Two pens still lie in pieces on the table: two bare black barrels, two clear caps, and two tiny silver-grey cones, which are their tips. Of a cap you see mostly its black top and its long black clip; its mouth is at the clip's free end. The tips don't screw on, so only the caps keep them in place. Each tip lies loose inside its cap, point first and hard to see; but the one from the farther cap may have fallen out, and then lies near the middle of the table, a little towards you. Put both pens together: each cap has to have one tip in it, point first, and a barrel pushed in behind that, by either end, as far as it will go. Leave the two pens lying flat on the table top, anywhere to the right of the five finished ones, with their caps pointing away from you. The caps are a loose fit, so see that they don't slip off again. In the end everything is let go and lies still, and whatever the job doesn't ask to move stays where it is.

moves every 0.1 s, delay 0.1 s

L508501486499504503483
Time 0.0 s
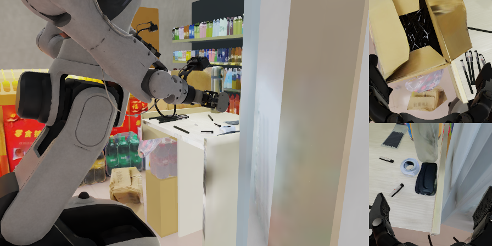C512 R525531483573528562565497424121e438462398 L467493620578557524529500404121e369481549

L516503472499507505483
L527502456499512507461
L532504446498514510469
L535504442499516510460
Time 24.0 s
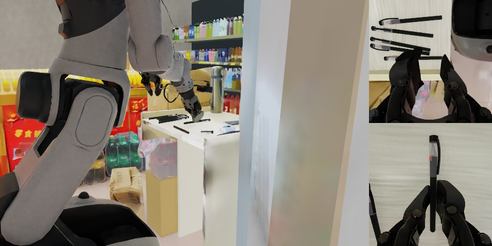C512 R513561557535590526562499421008e475492464 L465535574529585455415501447023e382440616

R503501503501501500493
R503501502
hold
hold
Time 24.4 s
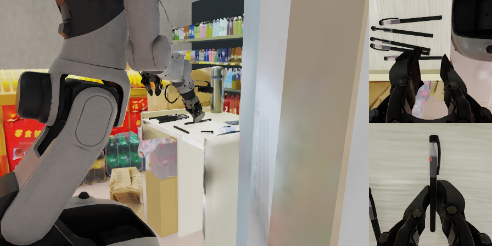C512 R514562557535590526561499421008e473492465 L465535574529585455415501447023e382440616

Re494500501
Re494500501
hold
hold
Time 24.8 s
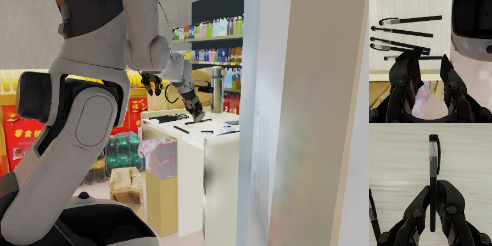C512 R514562558535590527561500421008e472492466 L465535574529585455415501447023e382440616

hold
R500500500
R501500501
R503500502
R504500503
R504501502
R503501502
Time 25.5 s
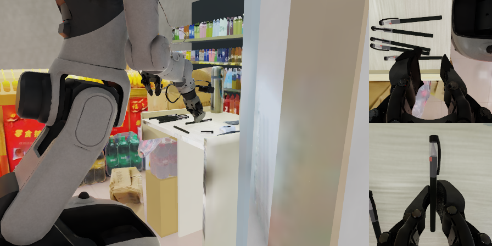C512 R515562558535590526561500421008e473492467 L465535574529585455415501447023e382440616

R503500501
hold
hold
hold
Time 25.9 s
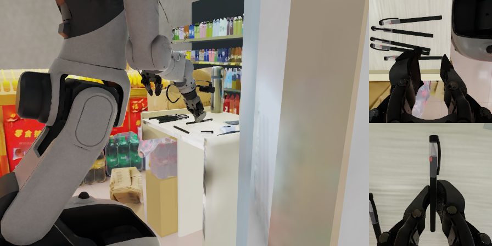C512 R515562559535590527561500421008e473491467 L465535574529585455415501447023e382440616

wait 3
R501500500499500500514
R501500500499500500513
R500491500500500500509
R499482501
R502475489502498498500 L507504488501500501500
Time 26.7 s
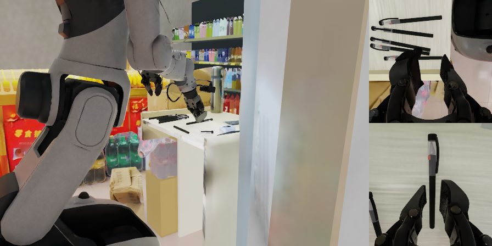C512 R515560558534591525561499421019e473492466 L465535574529585455415501447023e382441616

R504473475504497496500 L513509477501501501500
R509479453506495493500e488508440 L522513458501504501500
R511484438507494491500e485502423 L527518450502504502500
R511489428507496490505 L530518444501504501500
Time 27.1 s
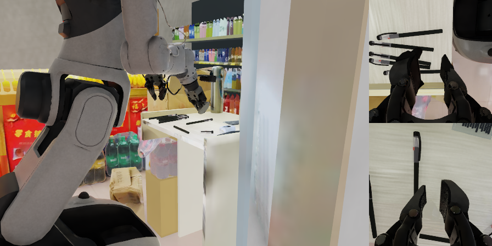C512 R517550550537587533565501424019e473494454 L470539567527587458415501448023e388447615

R508488428507496490505 L529518447502504501500
R503489427508497489512 L528518448503504502500
R500489427510498488510 L528518448503505502500e538538467
R493492426510499488519 L527518449502505501500e536535463
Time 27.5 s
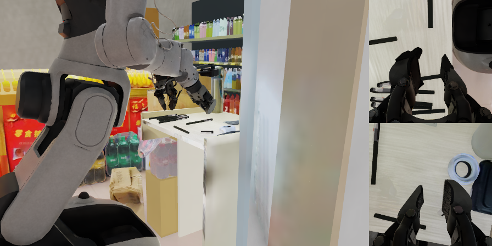C512 R522543520550572548569501428029e466485417 L484548543521589460412501453023e407464606

R490492425510501488515 L527518450501503501500
R488495432508501490519 L523515458502502501500
R489497438507501491512 L519513464502503501500
R492499457505501494510 L513509476
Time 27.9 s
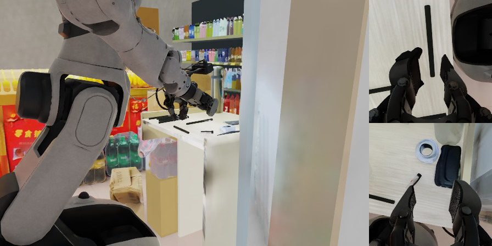C512 R521538493562552559568501427052e457466393 L494554524518591462410500457023e420474592

R494502471501501497505 L508506485
R497499488 L504503495
R498501496 L501501498
hold
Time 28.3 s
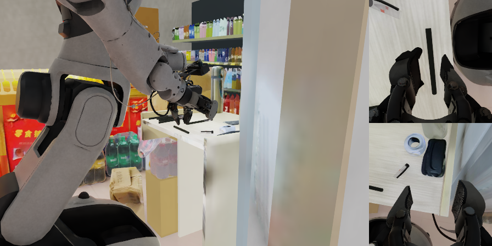C512 R519538483565547559568500426059e455458389 L497556519518591462409500459023e425476587

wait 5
L501506501
L501513501
L499514501
L497513500501500501500
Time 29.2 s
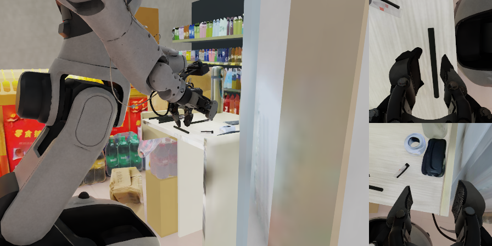C512 R519538483565547559568500426059e455458389 L498559519518591462409501458023e426476586

L498509499500500501494
L499505498500500501494
L499502499500500500478
L499500499500500500481
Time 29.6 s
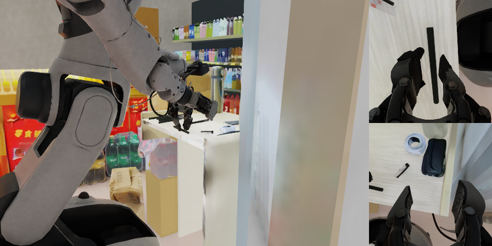C512 R519538483565547559568500426059e455458389 L497562519517591463409500458013e426477585

L498500500500500500493
L498500500500500500493
L499501500499500501493
hold
